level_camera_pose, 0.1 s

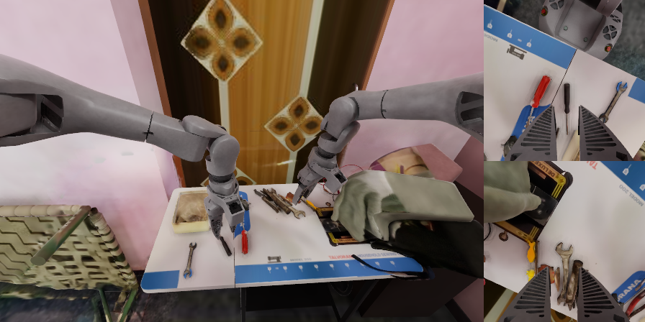R 230 545 568, -13 97 18, -81 0 -59, 53. L -59 547 415, -3 100 5, -88 0 -47, 44. Base. Camera 632, 0 54 84, 100 0 0
R558636392487597518419500441053 L485637354497600505412500453044 B500500500

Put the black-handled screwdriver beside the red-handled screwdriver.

R558636392487597518419500441054 L485642354498600505412500453035
